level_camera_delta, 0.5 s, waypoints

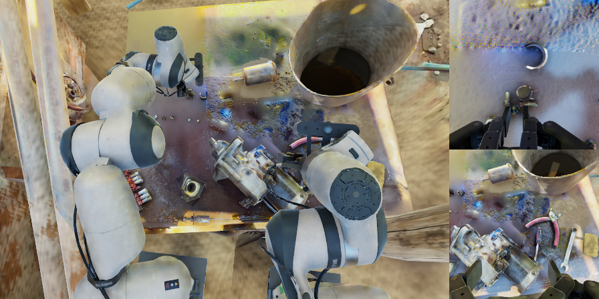R 180 750 231, 4 90 44, 100 0 -9, 89. L -198 1124 628, 1 100 -1, 6 -1 -100, 21. Camera 1139, -3 95 32, 100 3 0

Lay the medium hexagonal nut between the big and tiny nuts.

R500500500500500500501 L500501504501498501499
